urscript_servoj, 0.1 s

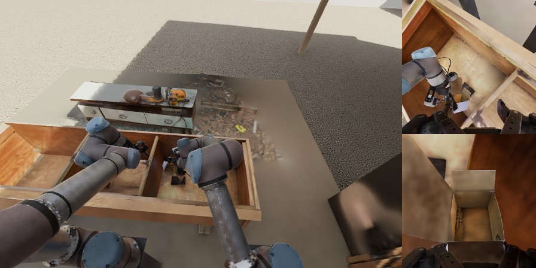R joints 116 -28 72 1 75 -152, 608 210 250, 51 54 -67, -24 84 49, 77. L joints 84 -98 130 -130 -110 -48, 409 310 542, 10 -35 -93, -65 69 -33, 78. Camera -75 -1 1329, 66 1 -75, 5 -100 3
servoj([2.0244, -0.4946, 1.2538, 0.0158, 1.3009, -2.6563]) # right
rq_move(30) # right
servoj([1.4652, -1.7053, 2.2749, -2.2755, -1.9160, -0.8449]) # left
rq_move(29) # left

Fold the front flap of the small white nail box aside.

servoj([2.1106, -0.2916, 1.0031, 0.0605, 1.5581, -3.0111]) # right
rq_move(32) # right
rq_move(30) # left
